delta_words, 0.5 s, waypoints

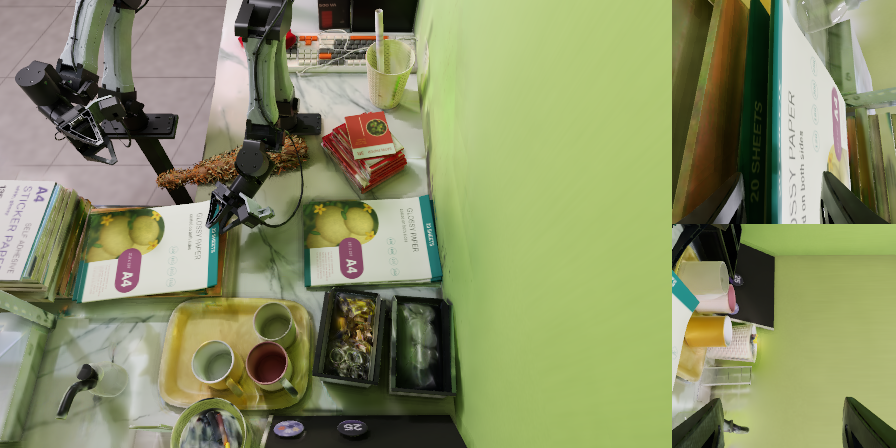R -477 761 557, 76 0 -65, 1 -100 0, 60. L -270 921 462, -59 39 -71, -50 -86 -6, 39. Camera 1014, 0 89 45, 100 0 0

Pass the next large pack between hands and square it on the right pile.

R right 86 down 37 away 2 tipaway 2 ccw 2 tipleft 2 open 1 L right 72 up 7 away 3 tipaway 6 ccw 2 tipright 13 open 1
